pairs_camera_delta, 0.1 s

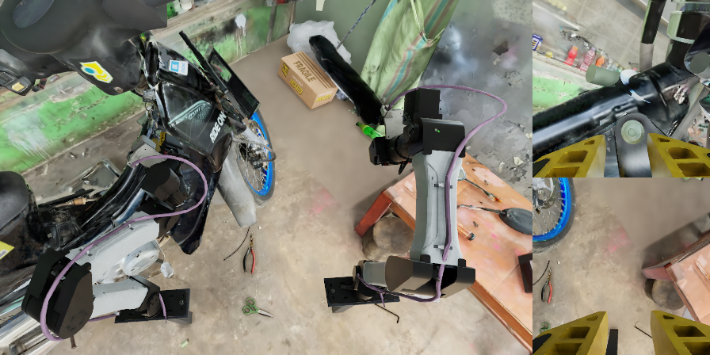R 301 -60 736, 0 5 100, 100 -10 0, 27. L -291 -105 781, -38 -83 40, 80 -52 -31, 27. Camera 908, -2 -52 -85

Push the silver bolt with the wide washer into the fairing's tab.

R: position x=+0 y=+0 z=+0 rotation rx=-0.1 ry=+0.0 rz=+0.0 grip=+1 | L: position x=-4 y=-2 z=-15 rotation rx=+2.4 ry=+0.8 rz=-1.2 grip=+1
